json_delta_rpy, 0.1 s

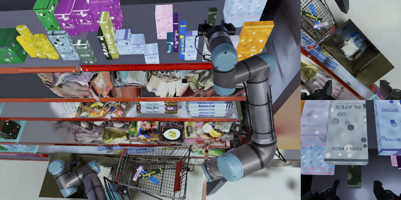R 416 -328 895, 88 -33 -35, 36 93 0, 64. L 271 604 155, 24 11 -97, -43 90 0, 87. Camera -240 79 1556, 51 -6 -86, -29 -95 -10

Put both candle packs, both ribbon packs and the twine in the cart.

{"right": {"position": {"x": 3.2, "y": -1.8, "z": -0.9}}, "left": {"grip": 1.00}}
